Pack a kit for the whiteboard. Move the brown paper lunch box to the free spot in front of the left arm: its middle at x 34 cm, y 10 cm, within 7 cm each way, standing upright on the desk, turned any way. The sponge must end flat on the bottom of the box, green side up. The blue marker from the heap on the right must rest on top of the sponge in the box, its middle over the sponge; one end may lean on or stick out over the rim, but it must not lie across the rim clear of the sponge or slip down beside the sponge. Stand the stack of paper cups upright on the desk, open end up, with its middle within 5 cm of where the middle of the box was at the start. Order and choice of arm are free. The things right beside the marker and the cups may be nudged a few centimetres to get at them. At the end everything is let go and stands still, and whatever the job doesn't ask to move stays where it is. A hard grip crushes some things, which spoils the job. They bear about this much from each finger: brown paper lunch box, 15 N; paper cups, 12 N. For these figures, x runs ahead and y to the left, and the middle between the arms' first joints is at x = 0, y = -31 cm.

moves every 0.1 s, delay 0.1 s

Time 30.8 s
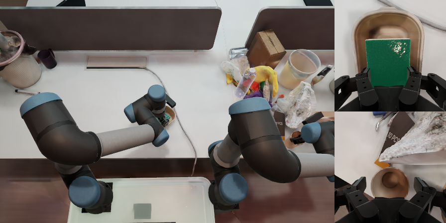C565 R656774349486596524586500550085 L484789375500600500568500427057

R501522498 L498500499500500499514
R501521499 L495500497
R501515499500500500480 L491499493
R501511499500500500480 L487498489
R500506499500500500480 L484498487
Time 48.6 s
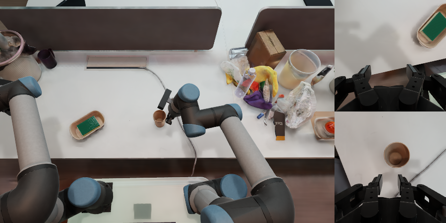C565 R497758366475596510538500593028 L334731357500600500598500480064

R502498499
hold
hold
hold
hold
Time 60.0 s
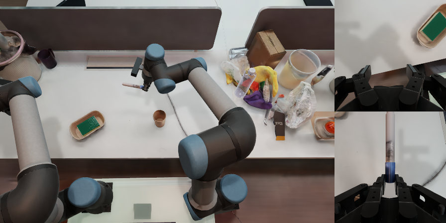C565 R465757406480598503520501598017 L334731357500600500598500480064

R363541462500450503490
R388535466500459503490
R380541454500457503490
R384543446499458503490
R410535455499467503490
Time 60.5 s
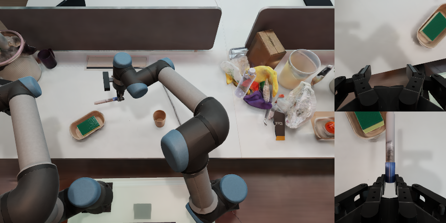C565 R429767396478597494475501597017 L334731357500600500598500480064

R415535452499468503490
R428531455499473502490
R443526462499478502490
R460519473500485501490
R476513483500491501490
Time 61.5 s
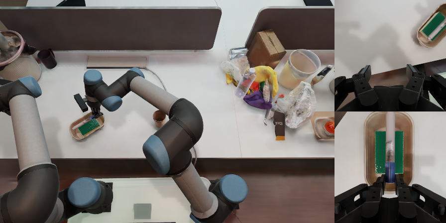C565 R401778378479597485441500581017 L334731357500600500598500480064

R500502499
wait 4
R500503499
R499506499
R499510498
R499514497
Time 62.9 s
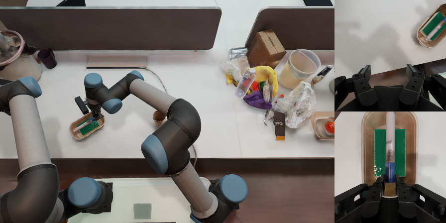C565 R400783377480597485441500581017 L334731357500600500598500480064

R500513499
R500510499
R500507500
R501504500500500500514
R501502500500500500511
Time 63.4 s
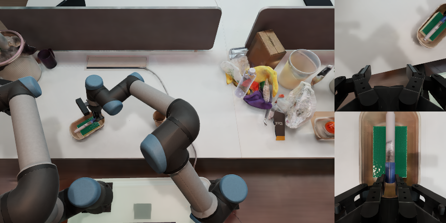C565 R400787377480597485441500581017 L334731357500600500598500480064

R501502500500500500511
R501501500500500500511
R501494500500500500508
R500487500
R504470500
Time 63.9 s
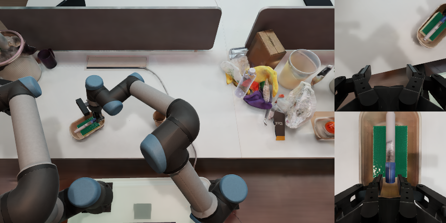C565 R400787377480597485441500581028 L334731357500600500598500480064

R506452501
R516440503500500501517
R526434504500500501517
R527441505500500501522
R526450505500500501522
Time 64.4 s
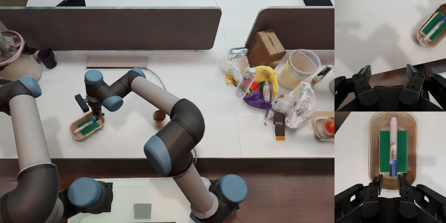C565 R403775377480597484441501580033 L334731357500600500598500480064

R519465503500500501512
R512477502500500500505
R507485502
R504491501
R503493502
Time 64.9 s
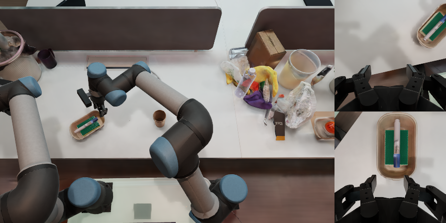C565 R408766378480597484440501580050 L334731357500600500598500480064

R502493502
R501494502
R500495502
R500497501
hold
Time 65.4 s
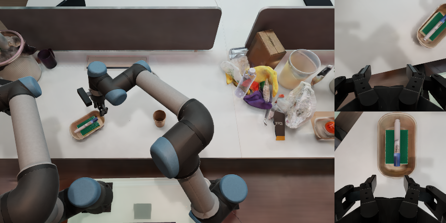C565 R409765378480597484441501580050 L334731357500600500598500480064

hold
hold
hold
hold
hold
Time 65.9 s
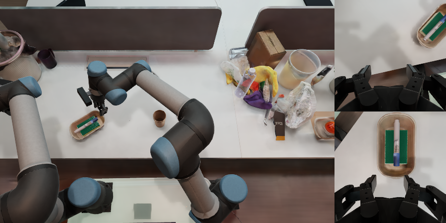C565 R409764378480597484441501580050 L334731357500600500598500480064

hold
hold
hold
hold
hold
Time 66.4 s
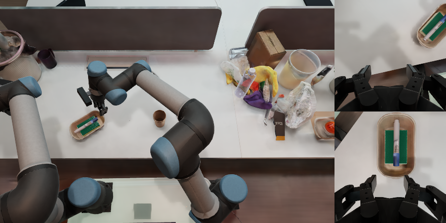C565 R409764378480597484441501580050 L334731357500600500598500480064

hold
hold
hold
hold
hold
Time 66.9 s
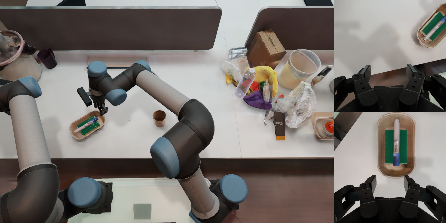C565 R409764378480597484441501580050 L334731357500600500598500480064

done
